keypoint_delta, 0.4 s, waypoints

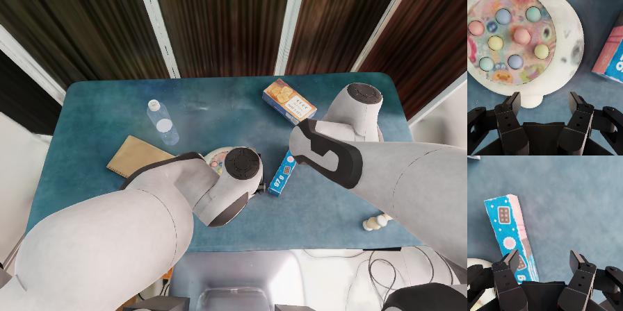R 238 741 310, -5 100 -4, 74 1 -67, 64. L 10 775 225, 1 99 12, 100 1 -9, 62. Camera 869, -2 91 41, 100 2 0

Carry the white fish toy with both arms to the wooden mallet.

R352500587495500470509497504 L466528467505500512495500503
